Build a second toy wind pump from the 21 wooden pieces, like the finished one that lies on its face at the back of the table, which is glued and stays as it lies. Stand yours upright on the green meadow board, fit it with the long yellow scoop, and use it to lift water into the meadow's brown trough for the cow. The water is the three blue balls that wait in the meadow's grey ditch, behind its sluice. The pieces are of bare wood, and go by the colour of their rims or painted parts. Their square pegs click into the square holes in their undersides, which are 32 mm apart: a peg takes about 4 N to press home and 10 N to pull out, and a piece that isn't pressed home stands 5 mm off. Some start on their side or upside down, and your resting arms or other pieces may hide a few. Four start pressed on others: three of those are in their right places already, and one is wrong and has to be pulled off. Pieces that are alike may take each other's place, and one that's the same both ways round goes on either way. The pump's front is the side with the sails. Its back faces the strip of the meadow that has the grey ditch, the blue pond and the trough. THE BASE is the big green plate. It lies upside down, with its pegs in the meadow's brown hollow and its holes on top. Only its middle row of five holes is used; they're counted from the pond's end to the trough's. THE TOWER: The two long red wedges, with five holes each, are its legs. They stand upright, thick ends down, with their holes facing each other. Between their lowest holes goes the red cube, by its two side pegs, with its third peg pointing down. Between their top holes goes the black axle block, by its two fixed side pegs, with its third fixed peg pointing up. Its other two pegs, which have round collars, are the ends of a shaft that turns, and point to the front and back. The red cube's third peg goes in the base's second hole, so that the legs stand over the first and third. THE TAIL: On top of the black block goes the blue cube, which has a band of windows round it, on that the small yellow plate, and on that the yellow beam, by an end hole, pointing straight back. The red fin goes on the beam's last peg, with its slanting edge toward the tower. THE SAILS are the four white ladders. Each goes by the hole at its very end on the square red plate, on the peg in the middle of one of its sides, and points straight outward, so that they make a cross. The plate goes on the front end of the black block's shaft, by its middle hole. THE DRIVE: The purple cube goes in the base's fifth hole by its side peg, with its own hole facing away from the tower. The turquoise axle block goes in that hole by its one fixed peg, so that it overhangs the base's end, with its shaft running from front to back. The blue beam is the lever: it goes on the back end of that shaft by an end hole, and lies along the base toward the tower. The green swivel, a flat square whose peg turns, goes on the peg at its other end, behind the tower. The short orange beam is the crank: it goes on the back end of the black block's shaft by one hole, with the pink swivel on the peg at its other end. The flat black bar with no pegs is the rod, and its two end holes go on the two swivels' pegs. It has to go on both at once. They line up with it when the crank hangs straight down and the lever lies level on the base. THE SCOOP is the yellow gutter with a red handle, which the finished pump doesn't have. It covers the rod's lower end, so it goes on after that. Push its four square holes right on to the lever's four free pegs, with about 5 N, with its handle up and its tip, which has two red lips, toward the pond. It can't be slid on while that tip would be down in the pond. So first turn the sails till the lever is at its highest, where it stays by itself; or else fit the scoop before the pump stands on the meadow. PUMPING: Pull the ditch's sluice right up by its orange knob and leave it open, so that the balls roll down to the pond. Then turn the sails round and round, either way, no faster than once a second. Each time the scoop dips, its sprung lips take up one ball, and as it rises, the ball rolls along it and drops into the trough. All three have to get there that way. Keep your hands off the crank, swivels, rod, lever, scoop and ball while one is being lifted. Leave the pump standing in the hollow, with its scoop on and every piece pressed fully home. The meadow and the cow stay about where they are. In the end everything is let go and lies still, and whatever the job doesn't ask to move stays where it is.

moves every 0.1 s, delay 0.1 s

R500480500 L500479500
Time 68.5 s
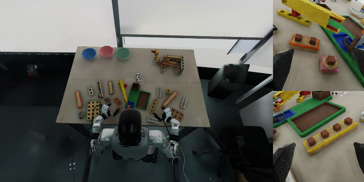C562 R544770356438530573578517560082e562748278 L464767361560523576580480443082e438755281

R500460500 L500459500
R504443499499501499500 L495441498499500501500
R508439498499502499500 L490438495498499502500
R522444495496505496500 L474447490493497506500
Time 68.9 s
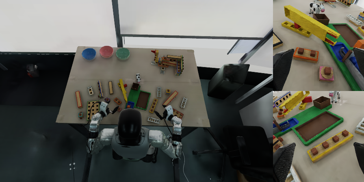C562 R546754355439532572579516560082e567742278 L462751362559525577581482444082e433751285

R534450493494508493500 L462456485490495509500
R540462493493510492500 L457469484489494509500
R539470494494510493500 L459477486491494507500
R539476495494510493500 L459481489492493507500e481461487
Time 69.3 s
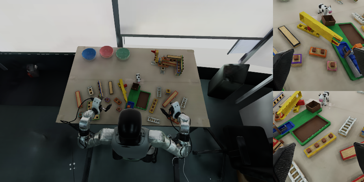C562 R558741353450544574585512551082e573732278 L449738358550541576586488450082e423741289

R527483497496507495500 L472486493495495504500e487469487
R527485496497507495500 L473484494496496504500
R532484495496508494500 L468481494497496505500
R538482495495509492500 L461482493495494508500
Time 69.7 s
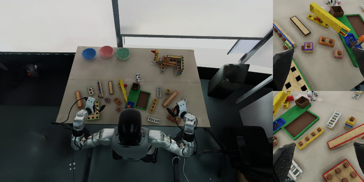C562 R567736350458552574589509544082e576725278 L440735354545552573588491453082e418730286

R530485497497508494500 L468486496497494506500
R526487497498507495500 L473486496498495505500
R523488497498506495500 L475487496498495505500
R523488498498506495500 L476487497499495505500
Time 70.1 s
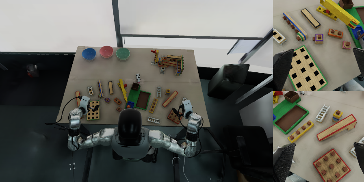C562 R575732348467559574593505538082e577719277 L430732352537560571590494458082e416723284

R520490498499505496500 L479488498500496504500e500484495
R517491499499504497500 L482489499500497503500e500485495
R514492499500504497500 L486489500501498503500
R513492500500503498500 L488488501502498503500
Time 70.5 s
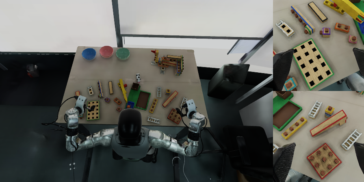C562 R580730347472562573594502534082e577716278 L425730351533563570592497460082e416718283

R512493499500503498500 L488490500501497503500
R512493500500503498500 L488491500500497503500
R511492499500503497500 L488491499500497502500
R509494500500503498500 L490493500
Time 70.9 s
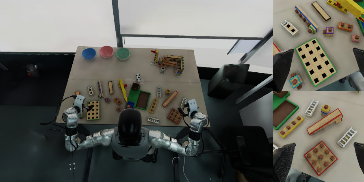C562 R583729347474564573595501532082e577714278 L423729351530565570592499461082e416716283

R507495500 L493494501
R505496501 L495494501
R504496501 L496495501
R503497501 L496495501
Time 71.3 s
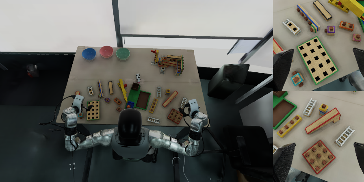C562 R584728347475564572595501531082e577713278 L422729351530565570592499462082e416715283

R503497500 L496495501
R503497500 L497496501
R502498500 L498498501
hold
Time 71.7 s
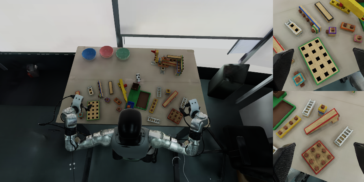C562 R584728347477564573595500530082e577713278 L421727351529564571593499463082e416715283

hold
hold
hold
L501510506503507501471
L503519512506515501471
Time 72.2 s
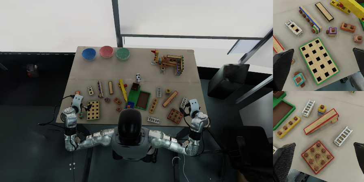C562 R584728347477564573595500530082e577713278 L421728352529564571592501461070e416716283

L504527516508520500483
L504529517508521501500
L504531517508521501500
L505532516508521501500
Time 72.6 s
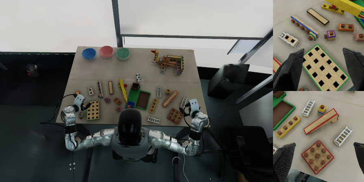C562 R584728347477564573595500530082e577713278 L422736358546556569580506441053e416719286

L508534516507521502500
L510537515505521503500
L514539513503520505500
L517543510501518507500
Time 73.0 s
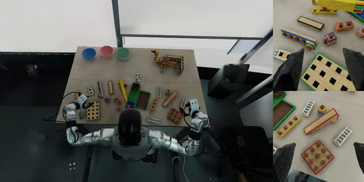C562 R584728347477564573595500530082e577713278 L425746365561550561563516424053e416723293

L515537505499514506500
L519535503497512507500
L523533503497510509500
L527531505498510510500
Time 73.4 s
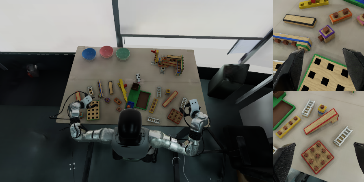C562 R584728347477564573595500530082e577713278 L431759367564557551550520416053e417728300

L531525505498512513500
L532521505498512516500
L530514501497512518500
L527507499498512519500
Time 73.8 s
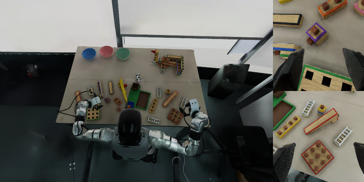C562 R584728347477564573595500530082e577713278 L441768368558570542534525410053e418729303

L523498498498512519500
L521494497498512519500
L518491495499512519500
L517490493498512519500
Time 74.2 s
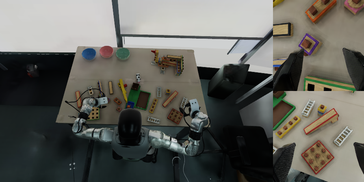C562 R584728347477564573595500530082e577713278 L447766367546582534515530406053e418726306

L515487493498511519500
L514485494499511519500
L511487494498510520500
L509488495498510520500
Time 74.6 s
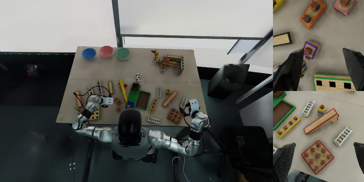C562 R584728347477564573595500530082e577713278 L452760365529591528494531405053e419722311

L507490496498509520500
L506493497497509520500
L504494500497508521500
L502495502497508522500e512487524
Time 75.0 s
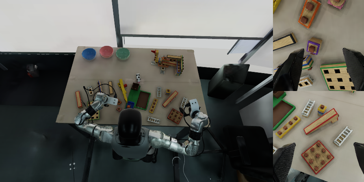C562 R584728347477564573595500530082e577713278 L454757365510596525476526406053e422719318

L498498505497507522500e513485524
L496502506496506522500
L493508510495504522500
L489507516496503523500
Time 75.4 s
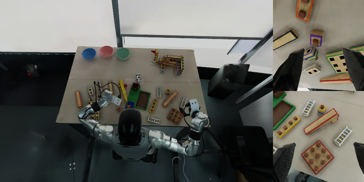C562 R584728347477564573595500530082e577713278 L454756367487596523463516409053e427716326

L486510518496502523500
L485513518496501523500
L489509513498501516500
L491508510500500510500
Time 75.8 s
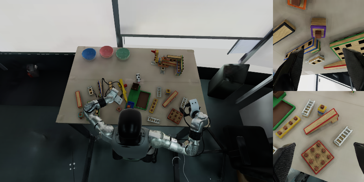C562 R585728347477564573595500530082e577713278 L450761373463591519458502409053e433714333

L494509507501501505500
L498510508501501504500e507494506
L499507507502501503500e508491506
L499506505501500502500
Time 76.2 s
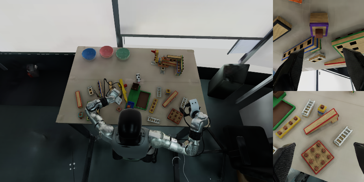C562 R585728347477564573595500530082e577713278 L448764375458589520458500409053e436714334

L498507503500500502500
L500505505
L500505505501501502500
L501504505e508493505
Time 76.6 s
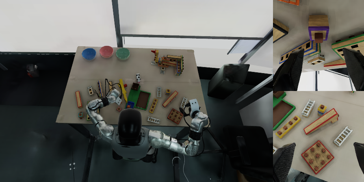C562 R585728347477564573595500530082e577713278 L447768375456588518459498409053e437713336

L502500505e507491505
L501498503
L501499502
L502496504
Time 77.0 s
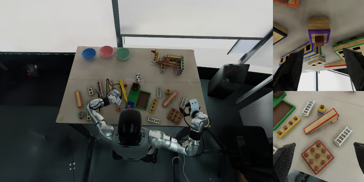C562 R585728347477564573595500530082e577713278 L447769376456588519458498409053e438712336

L503496503
L503496503
L503496503
L502497502
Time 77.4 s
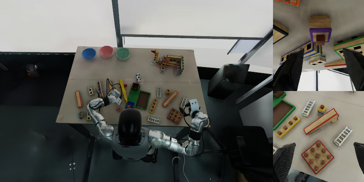C562 R585728347477564573595500530082e577713278 L447769376456587520458499409053e438712336

hold
hold
hold
L497510502
L493521504
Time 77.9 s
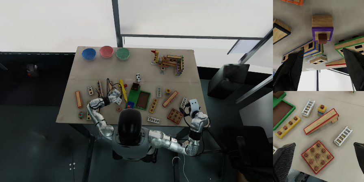C562 R585728347477564573595500530082e577713278 L447769377456587521457500410053e439713337

L492524504
L492521504500500501500
L494515503
L495513502
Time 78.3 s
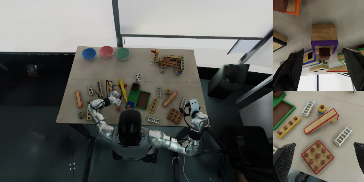C562 R585728347477564573595500530082e577713278 L445777378456587520457499410053e439716337

L497507501
L498504500
L498502499500500500460
L498502499500500501460
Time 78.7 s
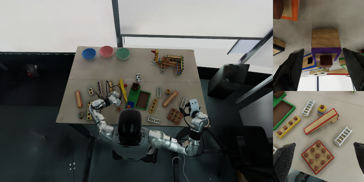C562 R585728347477564573595500530082e577713278 L445778378456587521457500410039e440718337

L498501499500500501461
L499501499500500501470
L499501499500500500469
L499501500500500500469
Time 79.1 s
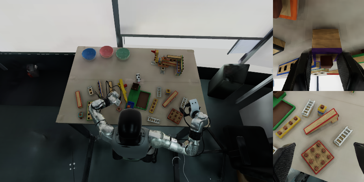C562 R585728347477564573595500530082e577713278 L444778378455587521458500409031e440717337

L499495500
L500489500
L501481500
L502475501
L502482501
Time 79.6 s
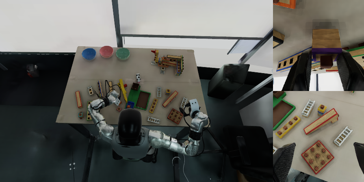C562 R585728347477564573595500530082e577713278 L443773378454587520458499409031e439715337

L503492501
L503498500
L503498501
L503498501
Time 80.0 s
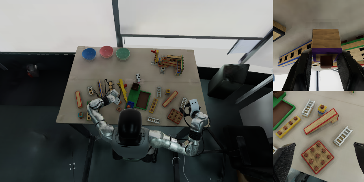C562 R585728347477564573595500530082e577713278 L444772378455587520457499410031e438714336

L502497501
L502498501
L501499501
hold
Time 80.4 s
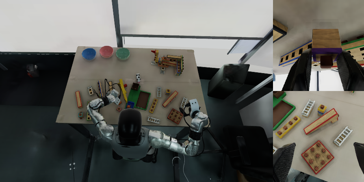C562 R585728347477564573595500530082e577713278 L444771378455587521457500410031e437713336

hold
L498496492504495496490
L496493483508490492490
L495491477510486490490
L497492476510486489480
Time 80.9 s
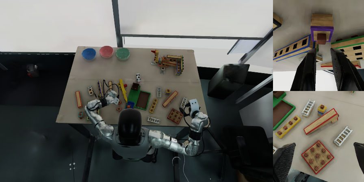C562 R585728347477564573595500530082e577713278 L441769374459588523468509406000e433712332

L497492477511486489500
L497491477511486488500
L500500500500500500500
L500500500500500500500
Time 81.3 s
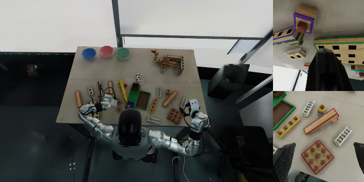C562 R585728347477564573595500530082e577713278 L440766367466590526484522404000e427711327

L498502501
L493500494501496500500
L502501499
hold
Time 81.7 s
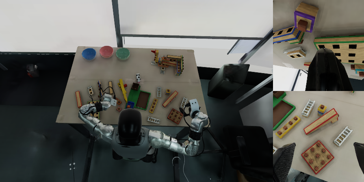C562 R585728347477564573595500530082e577713278 L439766368465590525484521403000e427711327

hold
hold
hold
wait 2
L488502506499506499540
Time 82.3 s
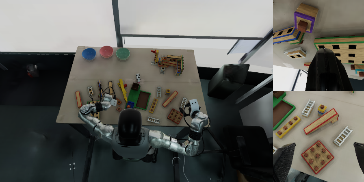C562 R585728347477564573595500530082e577713278 L439766368465590525484521404000e427711326

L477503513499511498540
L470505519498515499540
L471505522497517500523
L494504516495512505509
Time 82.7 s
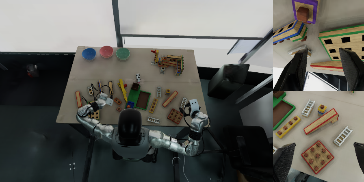C562 R585728347477564573595500530082e577713278 L431767374469590530468519407050e426711324

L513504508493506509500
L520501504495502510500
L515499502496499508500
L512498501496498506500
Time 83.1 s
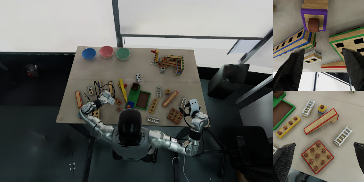C562 R585728347477564573595500530082e577713278 L437768376462589525461509409052e430712329

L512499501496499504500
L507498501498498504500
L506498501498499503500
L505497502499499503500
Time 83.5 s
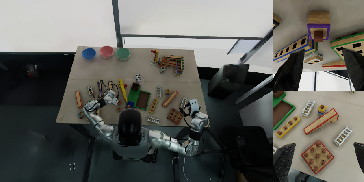C562 R585728347477564573595500530082e577713278 L442769376458588522460504409052e434713333

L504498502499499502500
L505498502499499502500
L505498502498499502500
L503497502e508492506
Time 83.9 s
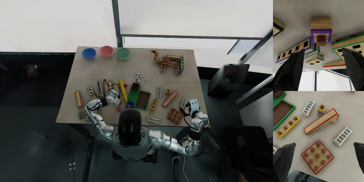C562 R585728347477564573595500530082e577713278 L445769376456588520459501409052e436712335

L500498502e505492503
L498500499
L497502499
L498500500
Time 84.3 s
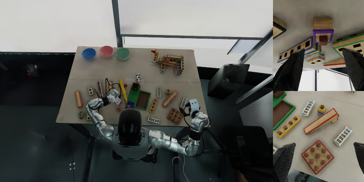C562 R585728347477564573595500530082e577713278 L445768376455587520459500409052e438711336

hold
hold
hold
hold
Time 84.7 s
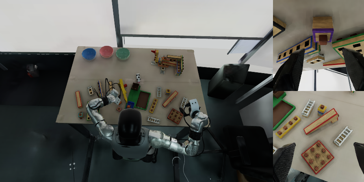C562 R585728347477564573595500530082e577713278 L445768376455587519460500408052e438711336

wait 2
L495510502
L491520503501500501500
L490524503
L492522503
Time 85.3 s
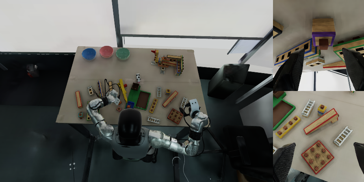C562 R585728347477564573595500530082e577713278 L442774377455587519460500408052e438714336

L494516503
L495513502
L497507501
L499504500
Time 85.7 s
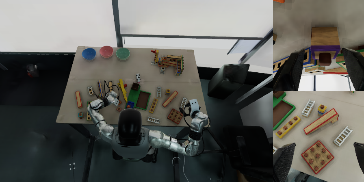C562 R585728347477564573595500530082e577713278 L441778378455587520461501408052e438716336

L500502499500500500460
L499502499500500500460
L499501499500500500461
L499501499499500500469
